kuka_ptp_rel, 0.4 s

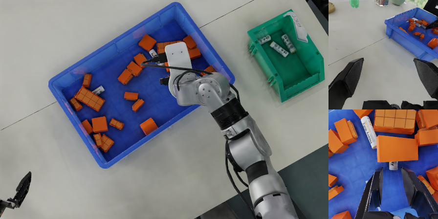R joints -64 -23 12 42 77 64 -53, 406 -149 25, 44 -8 -89, -20 -98 -1, 27. L joints -31 55 9 34 -25 24 -72, 353 270 111, 65 -64 -41, -63 -75 18, 82. Camera 150 7 1017, 19 -9 -98, -43 -90 0

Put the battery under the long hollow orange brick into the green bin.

R: PTP_REL {A1 -2.55, A2 0.48, A3 2.86, A4 6.12, A5 -3.62, A6 -2.63, A7 6.24}
R: GRIP(25.8)
